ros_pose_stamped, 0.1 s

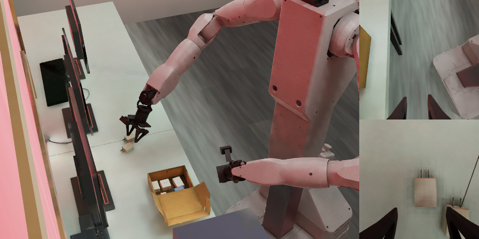R 518 -529 70, 49 -1 -87, 1 -100 1, 57. L 387 -53 132, -28 -60 -75, -91 41 1, 23. Base. Head -44 60. Camera 1360 851 1548, -48 -59 -65, -78 63 0
right_pose: {position: {x: 0.5182, y: -0.5285, z: 0.0699}, orientation: {x: 0.967, y: 0.004, z: 0.256, w: 0.005}}
right_gripper: {position: 0.0569}
left_pose: {position: {x: 0.3869, y: -0.0527, z: 0.1318}, orientation: {x: 0.507, y: -0.786, z: 0.188, w: 0.299}}
left_gripper: {position: 0.0231}
base: {forward: 0.0000, left: 0.0000, turn_left: 0.000}
head: {pan: -0.765, tilt: 1.040}

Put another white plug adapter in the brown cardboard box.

right_pose: {position: {x: 0.5189, y: -0.5302, z: 0.0636}, orientation: {x: 0.967, y: 0.002, z: 0.253, w: 0.005}}
right_gripper: {position: 0.0572}
left_pose: {position: {x: 0.3868, y: -0.0526, z: 0.1315}, orientation: {x: 0.507, y: -0.786, z: 0.188, w: 0.298}}
left_gripper: {position: 0.0242}
